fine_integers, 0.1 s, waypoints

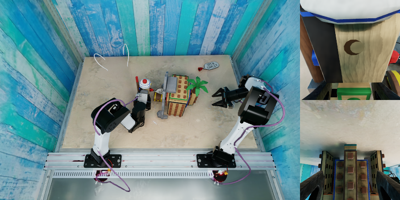R 331 -335 82, 12 71 -69, -99 16 0, 57. L 383 79 69, 97 -16 -19, -16 -99 0, 47. Camera -152 25 943, 49 2 -87, 0 -100 -2
33063,-33453,8178,-15813,18601,6770,5730,38334,7936,6935,23353,-1825,19311,4714

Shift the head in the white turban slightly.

33071,-33443,8178,-15785,18635,6745,5790,38670,7961,8110,22841,-1389,19762,4828
